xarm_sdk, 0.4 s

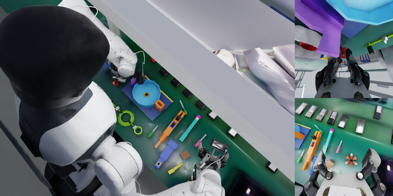R 350 -460 164, 75 28 -60, 34 -94 0, 120. L 285 148 64, -17 22 -96, -79 -62 0, 11. Camera 54 -318 1131, 24 25 -94, 71 -70 0
right.set_servo_cartesian([350.4, -460.4, 164.4, -179.6, -53.0, 19.7])
right.set_gripper_position(850)
left.set_servo_cartesian([285.3, 148.4, 64.1, 180.0, 16.0, -51.7])
left.set_gripper_position(78)

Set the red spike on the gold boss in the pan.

left.set_servo_cartesian([293.3, 131.8, 105.2, 180.0, 4.8, -47.7])
left.set_gripper_position(0)
